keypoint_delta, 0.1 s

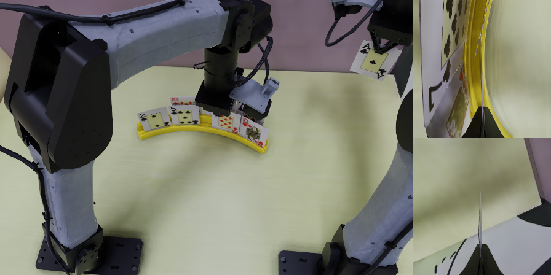R 290 391 377, 12 99 4, 51 -10 86, 1. L 4 518 332, -3 100 -2, -32 -3 -95, 1. Camera 611, -4 89 46, 100 4 0

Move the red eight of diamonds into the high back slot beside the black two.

R500500500502500504497500496 L501442501503500507500499499
